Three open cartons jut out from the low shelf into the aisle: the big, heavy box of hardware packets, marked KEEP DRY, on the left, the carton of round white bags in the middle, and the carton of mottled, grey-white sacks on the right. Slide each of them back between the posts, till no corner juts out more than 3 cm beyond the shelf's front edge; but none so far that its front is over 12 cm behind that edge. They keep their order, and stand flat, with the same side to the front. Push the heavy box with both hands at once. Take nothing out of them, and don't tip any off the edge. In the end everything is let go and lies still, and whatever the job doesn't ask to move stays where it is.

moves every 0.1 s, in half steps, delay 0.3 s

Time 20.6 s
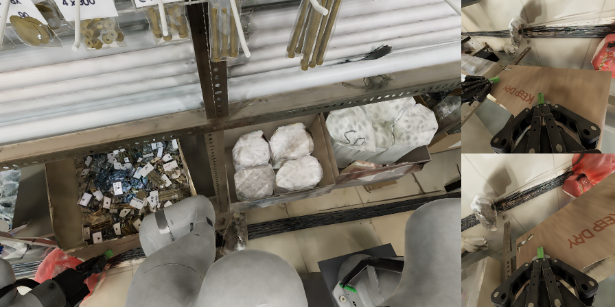C564 R453727286475588540404473500000e509580232 L401726266541566563416555496000e354608167

R500500500500500500500 L500500500500500500500
R500500500 L500500500500500500500
R491496512 L485498519505494505500
L500498510
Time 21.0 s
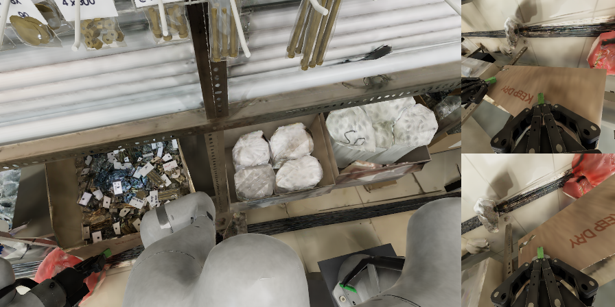C564 R454727285476590537403474501000e509579236 L400725265538568563415552495000e352604168

L505502495e497498503
R489500502508498502500 L497502505501498496500
R482498508516498504500 L497502512504498493500
R483494512512498503500 L493500521504498493500
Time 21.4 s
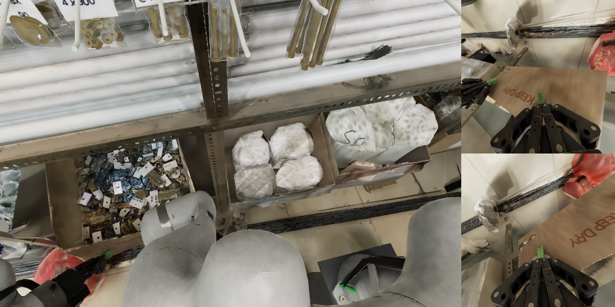C564 R453727286476590537403474501000e509579236 L400725266537568564414551495001e353605167

R482488524506500501500 L489498522
R485484544e494502525 L481490537503498507500
R480484559501502502500 L473486553502498511500
R476482568510502509500 L471484563503494513500
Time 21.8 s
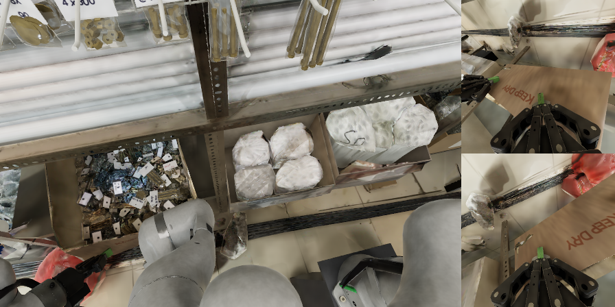C564 R451727286474587543404473498000e510582229 L400726267539566564417555495000e354608167

R471480577512502509500 L467482570507490514500
R500500500500500500500 L500500500500500500500
R500500500500500500500 L500500500500500500500
R504502493 L484498525503496505500
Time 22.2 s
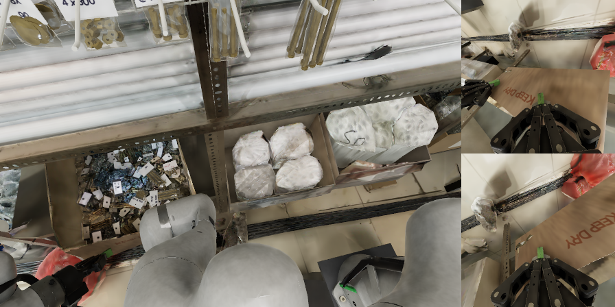C564 R451726286475589538404473499000e509580234 L400725267540569561415553496000e350603172

R503502495 L505500503
hold
R496500507506500499500 L487502501506492499500
R493500511512500501500 L478504505513486499500
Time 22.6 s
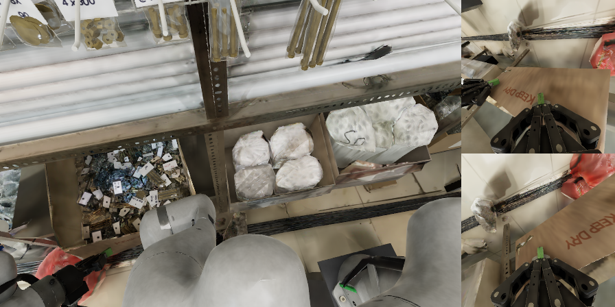C564 R451726285475589538404473499000e509579235 L400725267540569561415552497000e350604172

R492496517510500500500e503522462 L476500515511488498500
R490490526506500501500 L477496525506494501500
R487484544498502501500 L479490544501500506500
R481482561 L479486561500500508500
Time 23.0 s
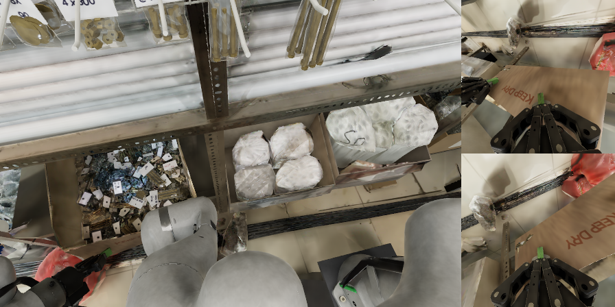C564 R451726286475587542404473498000e509581232 L399726267538566565416554494000e352606168

R479480571509502506500 L475484570505494512500
R477478581514502510500e495488546 L473482580511490515500
R500500500500500500500 L500500500500500500500
R500500500500500500500 L500500500500500500500
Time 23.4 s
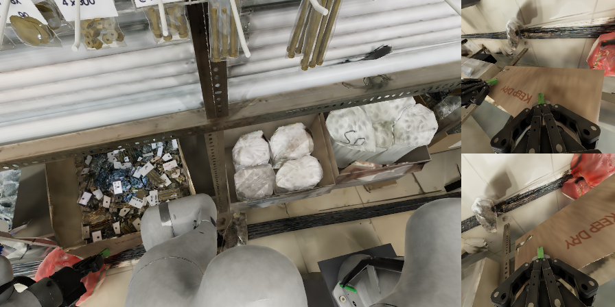C564 R451726286476590537403474499000e509581234 L398725267538568562415552495000e352604169

R502502492 L485500519505496505500
R502502492 L509502496
R503500503506502501500 L503504503505496497500
R500498518512502503500 L501502515509492496500
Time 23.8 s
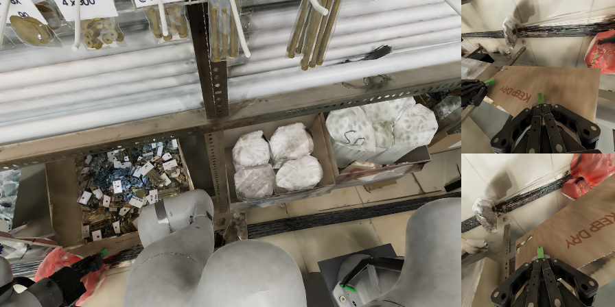C564 R451726287476590537403474500000e509581234 L397725267536569563414550495000e352603169

R497496520510502502500 L499500520507494496500
R492494525e499502504 L490496524
R486486540e494492534 L482490539501502506500
R481482555503500505500 L474486556500500510500
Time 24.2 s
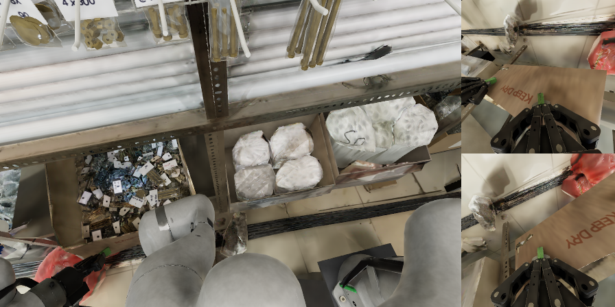C564 R451726287475588540404473499000e509582231 L398726268536567565415552494000e353606167

R476480564508502508500 L472484565505494514500
R472478574512502509500e496498532 L468482575509490514500
R500500500500500500500 L500500500500500500500
R500500500500500500500 L500500500500500500500
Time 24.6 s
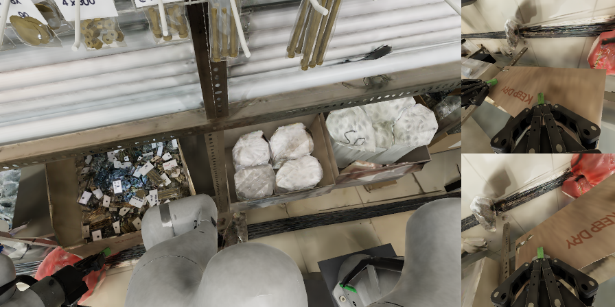C564 R451726287475589539404473500000e509580234 L399726267538569562414551496000e351604170

L487498520505496505500
R504502499 L509502496
L503502495
R493500504506500501500 L493502504505496497500
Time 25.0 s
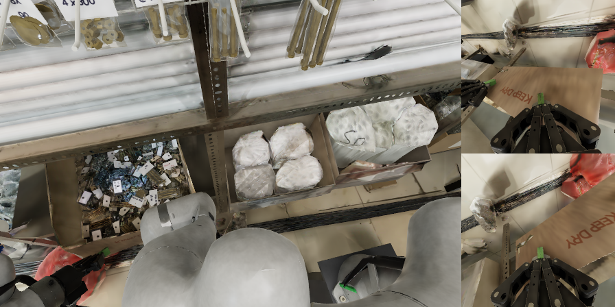C564 R451726287475589538404473500000e509579237 L398725267536569562413550495000e350602171

R487500509514500503500 L491500512510492494500
R486498515512500503500 L490500518509494496500
R485492527506500501500 L487496521504496499500
R485484544500502502500 L481490537501498504500
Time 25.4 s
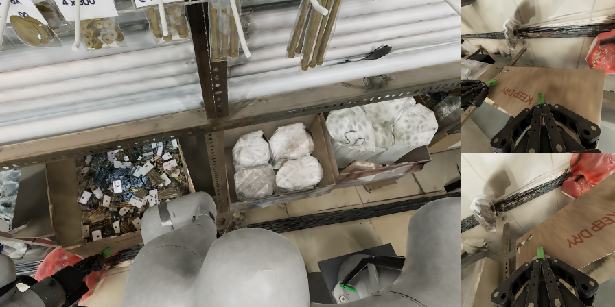C564 R451726287475589539404473499000e509579237 L399726267537568563414551495000e351603170

R479480561 L479488555500500508500
R477480571511502507500 L475486564503496513500
R473478580514502510500 L473484572509490514500
R471476586516502510500 L471482577511488515500
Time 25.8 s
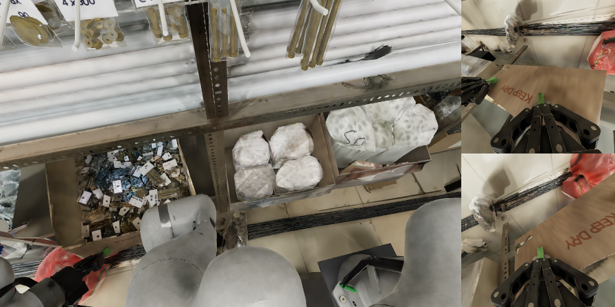C564 R450727287475589538404473499000e509581233 L398726268537567564415552495000e353606167

R500500500500500500500 L500500500500500500500
R500500500500500500500 L500500500500500500500
R504500491 L485500513505496503500
R500502490 L500498510
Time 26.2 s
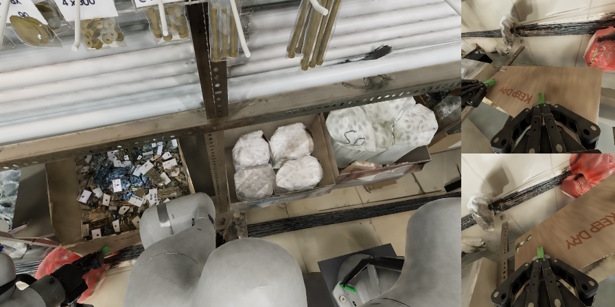C564 R450726288474588539404472499000e509581235 L398725268535569563413549495000e350601172

R503500495 L507502496e497498505
R499498514504502501500 L501504506503498497500
R498498516508502502500 L504502517505498495500
R494496517506500501500 L498498524505498495500
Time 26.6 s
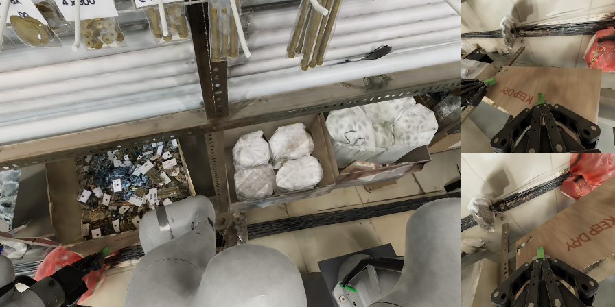C564 R450727286474588540404472499000e509581233 L397725268534569564413548495001e351602170

R492492523 L491498522
R487486538501500502500 L481488537501498504500
R481482555505500505500 L475486554502498511500
R476480564508502508500 L473484563505494514500
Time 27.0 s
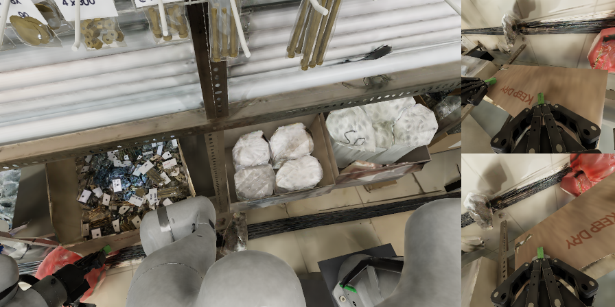C564 R450726288474587542404472499000e509581233 L398726270536567565414551495000e352604170

R472476574510504509500e497498530 L468482573509492514500e478470550
R500500500500500500500 L500500500500500500500
R500500500500500500500 L500500500
R504502491 L505502489
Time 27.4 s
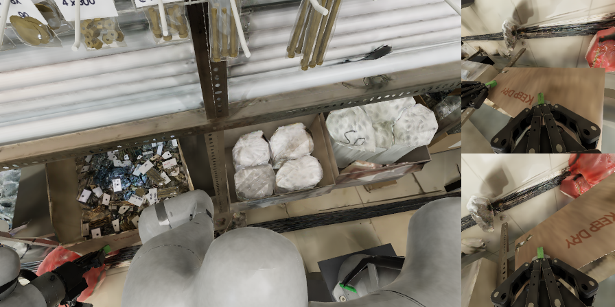C564 R450726289474588539404472500000e509580237 L398725270536570561412548496000e348599176

R503502495
R502502500506500501500 L500504502508494500500
R501502513512500501500 L493504513515488499500
R498498516510500500500 L489500520513490499500
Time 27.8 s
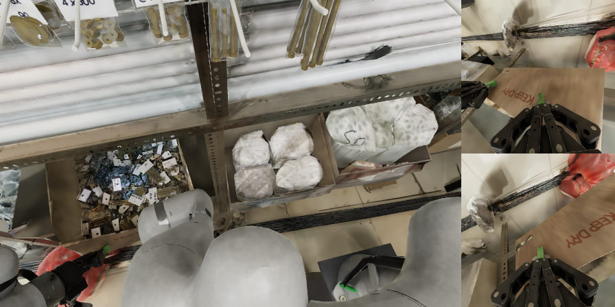C564 R450726288474589538404472500000e509580237 L398725269536571561413548496000e348600176

R493494519 L487496521
R486486534 L481490539499502504500
R480484549501502504500 L478488557500500508500
R476482558506502508500e496496534 L472486565505496514500
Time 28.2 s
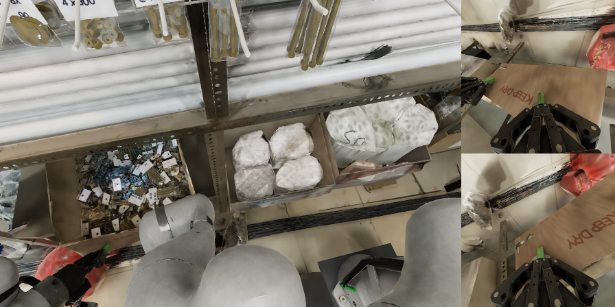C564 R450727289473586543404471498000e509581234 L397726270532566568413549494000e352605168

R472480567512502509500 L468484575510490517500e476462556
R468480573514500510500 L464484582515488516500e480472549
R500500500500500500500 L500500500500500500500
R500500500500500500500 L500500500500500500500
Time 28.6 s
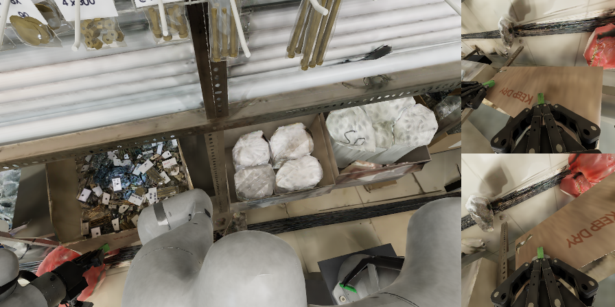C564 R450726289474588539404471500000e509580237 L397725270534570563412547496000e348599175

R506500491 L497502497
R502502490
R504500493 L505500497
R498498508506500501500 L504500511501500496500
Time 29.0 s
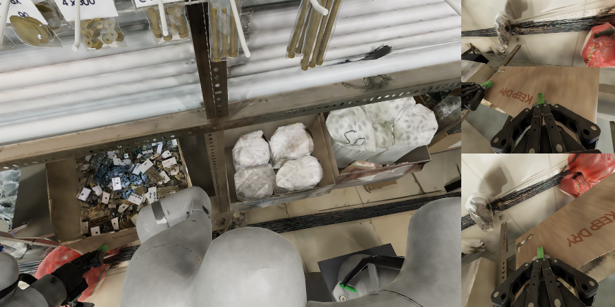C564 R449726290473588539404471500000e509580237 L395725270530569565410544494001e349598174

R494500515510502502500 L506502518504498491500
R492498517508502502500 L500500525504500493500
R491494520 L490496524e498510510
R487488536 L479488538501498506500
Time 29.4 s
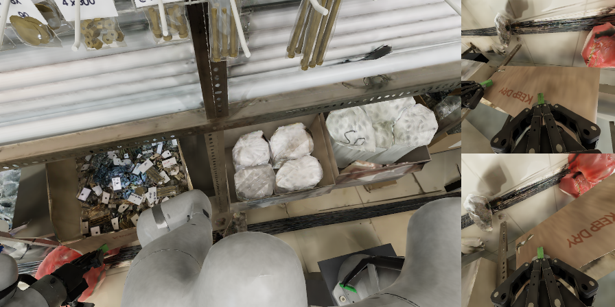C564 R449726290473587541404470499000e509580236 L396725271531569566411546494001e350599173

R480484551503500503500 L472484555502496511500
R475482560509500506500 L470484565507494514500
R500500500500500500500 L500500500500500500500
L500500500500500500500
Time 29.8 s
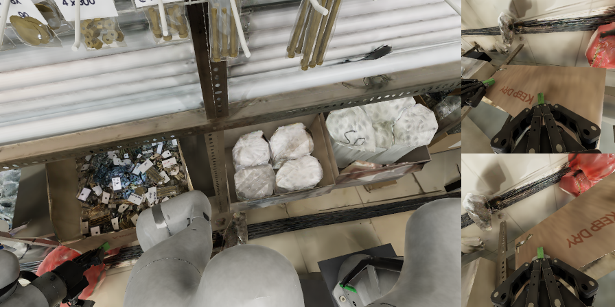C564 R449726290474587541404471500000e509582234 L396725272533569564412547495000e349601174

R504502493 L499502498
R504502493
R503502495 L505502497
R497500505505500503500 L497504505504496499500
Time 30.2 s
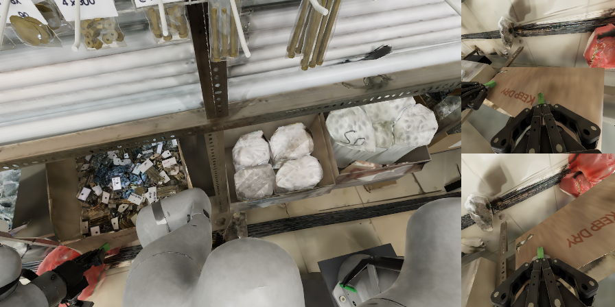C564 R449726290474588540404472500000e509582235 L397725271533570563411546495000e347597178

R493500513509500504500 L491506512509492498500
R491498519508500502500 L487502520509492498500
R492492525 L486494523504496499500
R484486539503500503500 L478488540501500504500
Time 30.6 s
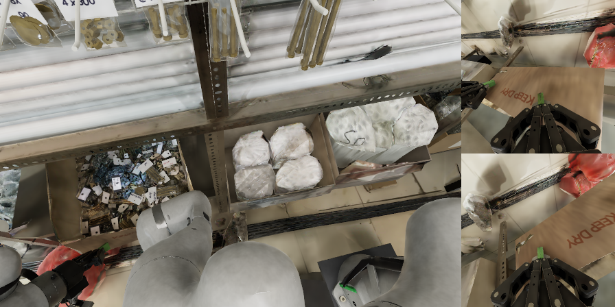C564 R449726290473587542404471499000e509582234 L397726271533570564412546495000e348598177

R479482555505500505500 L474486556502498509500
R475480564506502508500 L472484565507494514500
R472478574510502509500 L468482575514490518500e481464553
R471478579516502510500 L466482580517490516500e485474546
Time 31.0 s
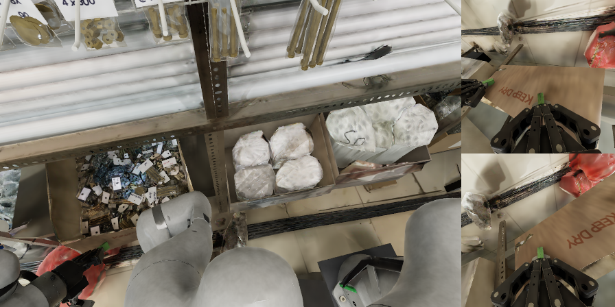C564 R449727290473587542404471499000e509583234 L396726272533569564412547495000e349600174

R500500500500500500500 L500500500500500500500
R500500500500500500500 L500500500500500500500
R495496503 L482496524507496506500
R498496501 L499500514
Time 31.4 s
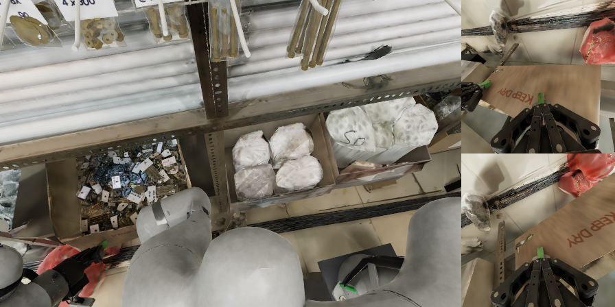C564 R449727291473587540404470499000e509581238 L396725271529571565410543494000e347594179

R500502500502500500500 L506508501497502493500
R494502509508502502500 L493510511500498492500
R491498519506502501500e501520478 L492504523501500494500
R490494524 L491498529
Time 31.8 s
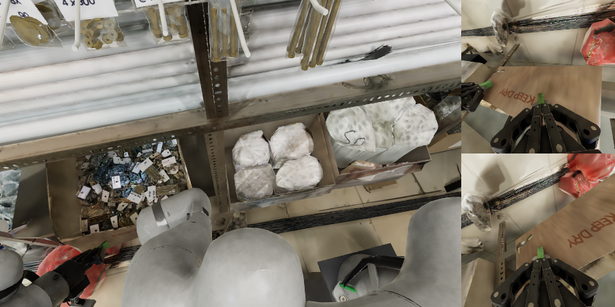C564 R448726291472587541405470499000e509581237 L396725272528570566410542494000e347595178

R484486539 L482486541503498505500
R479480555503500503500 L474482558506496510500
R475480562509500506500 L470480567511494515500
R471478571514500510500 L465478576515490516500e486468548
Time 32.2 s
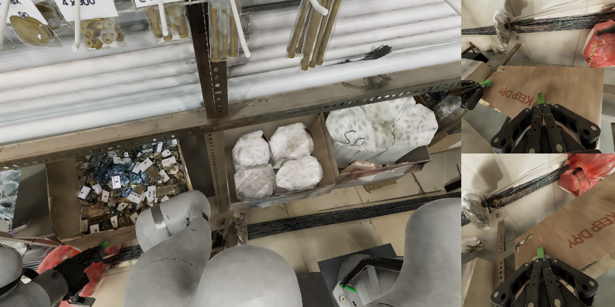C564 R448727291473587542405470499000e509583234 L395726273531570565411545494000e347598178

R500500500500500500500 L500500500500500500500
R500500500500500500500 L500500500500500500500
R506502491 L502504492
R502502490 L499502494
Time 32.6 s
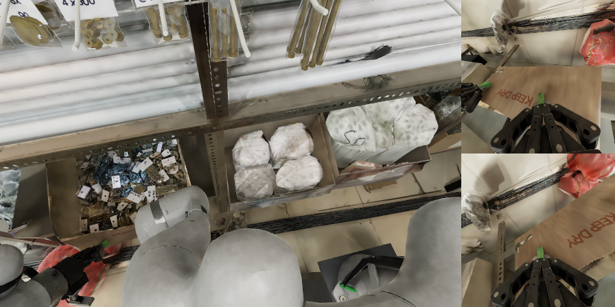C564 R447726292473587540405470499000e508582238 L395726274528571565409542494000e346595181

R503500495 L505500497
hold
hold
hold
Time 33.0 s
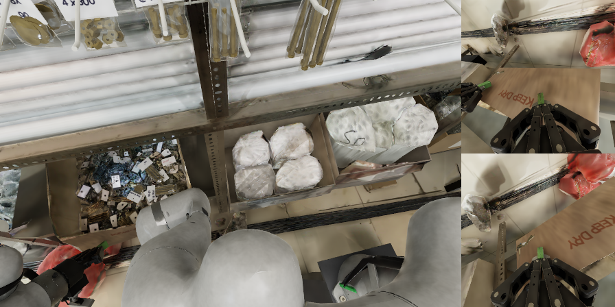C564 R448727290473587540404470499000e508582237 L395726273529571564410542494001e346595180

hold
R498498508504502501500 L498500508504498499500
R495498513510502502500 L495498513507494497500
R494496517508502502500 L490496518507494497500
R491492522 L487492520
R487486538501500502500 L481488537503500505500
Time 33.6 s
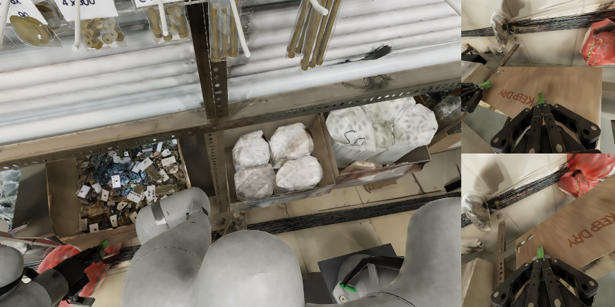C564 R448726292472587542405470499000e509582237 L395726274529570566410543494001e347596179

R481482555 L477486554504498509500
R476482564509500506500 L473484563509494514500
R475480572512502509500 L468482573513492515500
R473478580516502510500 L467480577515490516500e488480542
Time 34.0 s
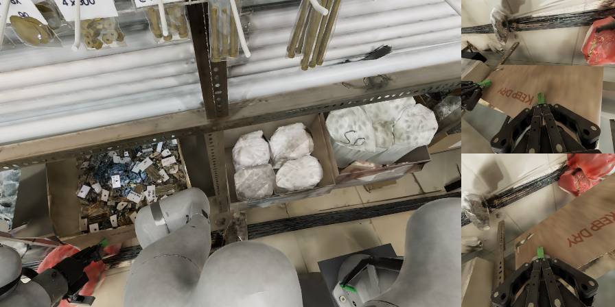C564 R447726292473587541404470499000e509583235 L394726274529569566410543494000e347598178

R500500500500500500500 L500500500500500500500
R500500500 L500500500500500500500
R504500491 L504502491
R504502491 L502502490
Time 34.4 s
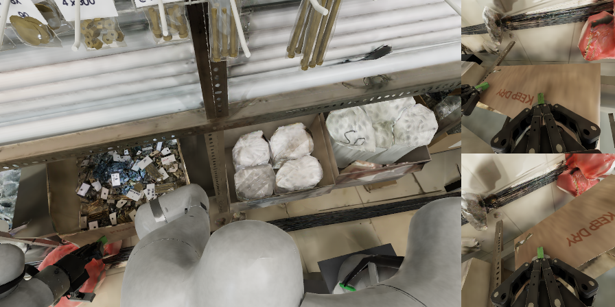C564 R446726294471586541405469499000e508581239 L393725277524570567408538494000e346593183

R500504500503502503500 L499502498504496499500
R493506513507502504500 L491502510506494499500
R493502519506502501500 L489500520504496499500
R491496522e499514496 L489496522
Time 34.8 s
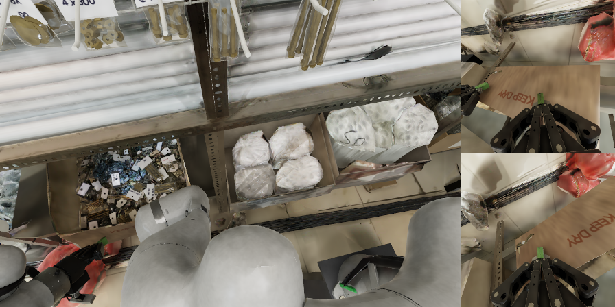C564 R447726293471586542405469499000e508581238 L394725276525570567408538494000e346593183

R484486539503500503500 L482490539503498505500
R481482555505500505500 L477484554506496510500
R478480565509500506500e496498532 L475482564511494515500
R474478574515500508500e497504522 L472480574515492516500
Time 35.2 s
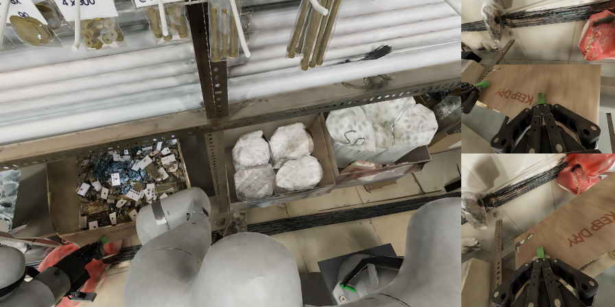C564 R446726294472586543405469499000e508583237 L393726277524569568408539494000e346595181

R473478580518500510500 L471480579517492514500
R500500500500500500500 L500500500500500500500
R500500500500500500500 L500500500500500500500
R502500490 L487494513505498505500
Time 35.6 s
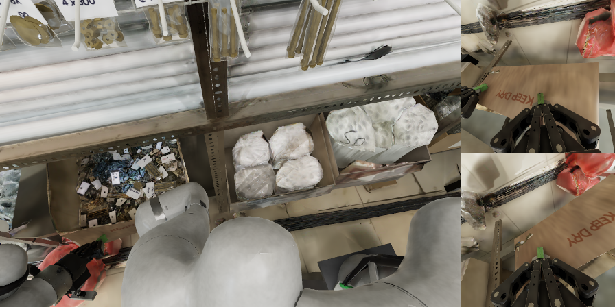C564 R446726295470586542405468498000e508582241 L392725278521569569406534494000e345592185

R500504490 L498498508
R502502492 L504504491
R498500508504502501500 L493504503501496496500
R496500516508504502500 L493508511501496494500
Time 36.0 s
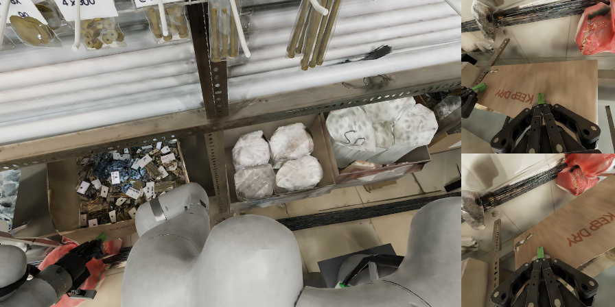C564 R446726295470585542405468498000e508581241 L392725278520569570406533495001e345592183

R494498517506502501500 L491504520
R493494521 L490496524
R487488536501500502500 L482486541503498505500
R481484553 L474482558506496510500
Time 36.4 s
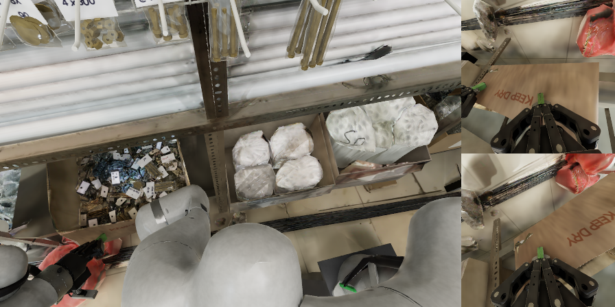C564 R446726296470584545406467498000e508582239 L392726279521568570407535493000e345593183

R479482563509500506500 L472480567511494513500
R475480570515500508500 L467478577515492516500
R500500500500500500500 L500500500500500500500
R500500500 L500500500500500500500
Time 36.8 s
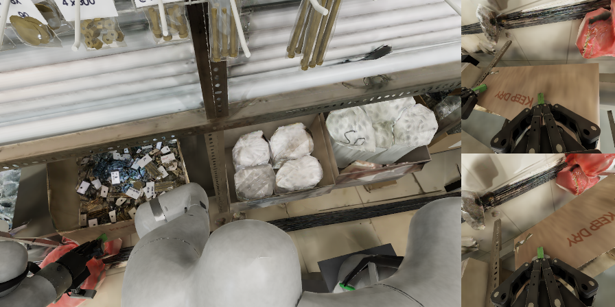C564 R445726296470586542405468499000e508582240 L392726279521570568406534494000e345592186

R504502491 L487496511
R502504492 L498498508
R500506500505500503500 L502506499501498496500
R495504511511502505500 L493504511505494495500
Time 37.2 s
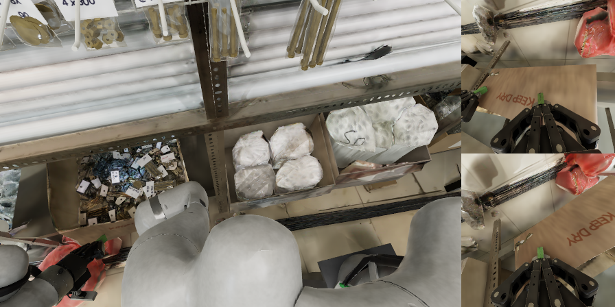C564 R445726296470586542405468498000e508582241 L392726279519570569405532494000e345592185

R496500518508502502500e499514485 L490500518503496497500
R493494521 L488494524
R487488536501500502500 L482488539503500505500
R481484553505500505500 L476482556508498510500
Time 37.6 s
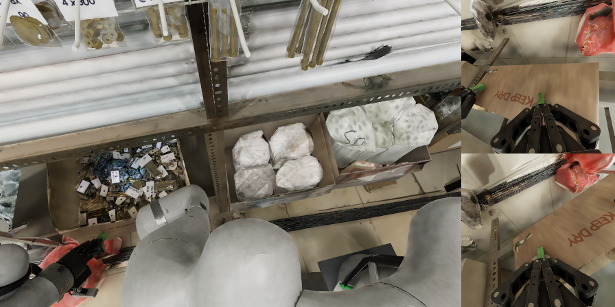C564 R445727296469583546406466498000e508582240 L392726280520568570406534493000e345593185

R479482563509500506500e498502526 L472480565511494513500
R475480570513500507500e498508516 L470478575515492516500
R500500500500500500500 L500500500500500500500
R500500500 L500500500500500500500
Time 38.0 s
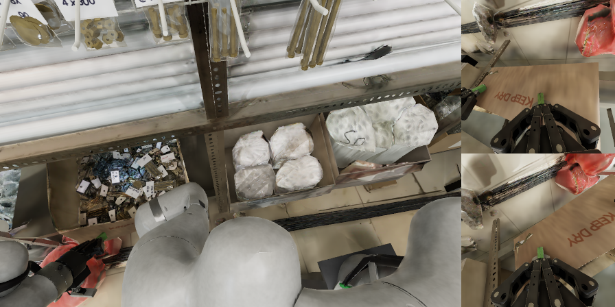C564 R445726296470585543406467498000e508582241 L392726280520570569406533494000e345593186

R499500496 L487496513505498505500
L498498508
R501504494 L504504491
R500504502506500501500 L493500503501496496500
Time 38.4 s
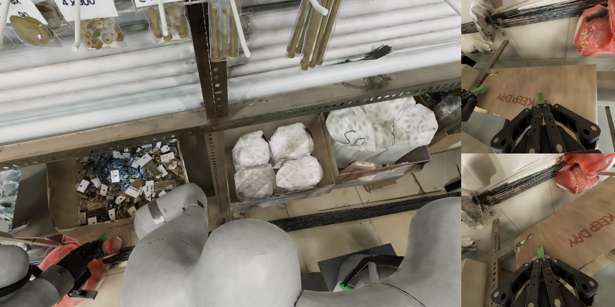C564 R445726296469585544406467498000e508582240 L391726279518569570405531494001e345593185

R497504512508502502500 L491500510503494495500
R494500517506502501500 L491498519
R491494520 L491494522
R487488536502500500500 L485488538503500505500
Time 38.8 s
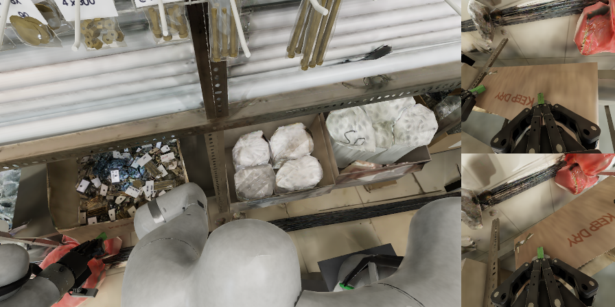C564 R445726297469584545406467498000e508583240 L391726280518569570405532494000e345593185

R482484551505500503500 L479484555506498510500
R479482561511500507500 L475480564509496513500
R477480571514500510500 L472478574515494514500
R500500500500500500500 L500500500500500500500
